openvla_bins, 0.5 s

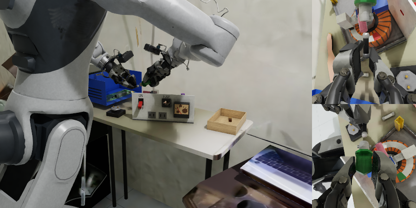R -39 -97 1170, -66 52 54, 70 16 70, 25. L -106 -82 1226, 77 64 -4, -49 56 -67, 7. Camera 445, 0 -95 -32

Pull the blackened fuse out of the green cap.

128 128 128 128 128 128 0 118 138 142 121 116 181 0
